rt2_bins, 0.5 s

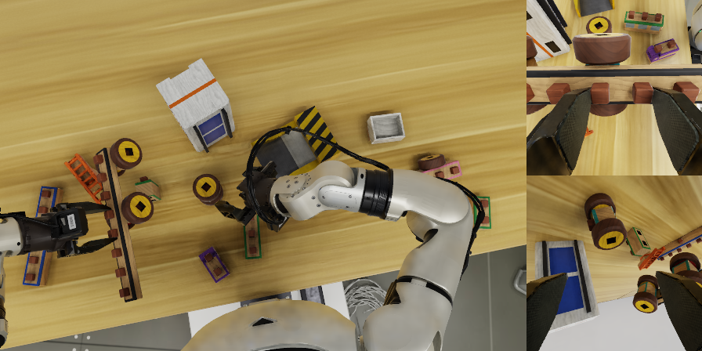R 257 17 153, 30 55 -78, -62 73 28, 72. L 234 227 177, 6 -70 -71, -100 -7 -1, 45. Camera 126 -11 894, 19 -4 -98, -18 -98 0

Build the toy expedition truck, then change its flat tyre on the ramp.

0 140 154 117 94 116 172 25 127 128 128 128 128 128 255
